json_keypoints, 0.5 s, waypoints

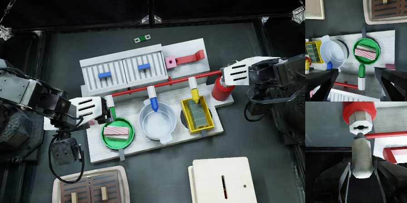R 100 -222 183, 56 13 -82, -17 98 4, 28. L -51 154 202, 4 -36 -93, -4 93 -36, 62. Camera -283 18 805, 42 0 -91, -5 -100 -2
{"right": {"points": [32.7, -238.4, 281.5, 104.0, -246.0, 182.4, 96.1, -198.9, 184.6]}, "left": {"points": [-56.2, 197.2, 313.9, -52.7, 191.9, 187.3, -49.2, 115.9, 216.9]}}

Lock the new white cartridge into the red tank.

{"right": {"points": [30.4, -225.7, 272.4, 100.8, -221.9, 174.8, 97.0, -202.3, 174.9]}, "left": {"points": [-55.5, 197.1, 313.7, -52.4, 191.6, 187.2, -49.3, 115.7, 216.8]}}
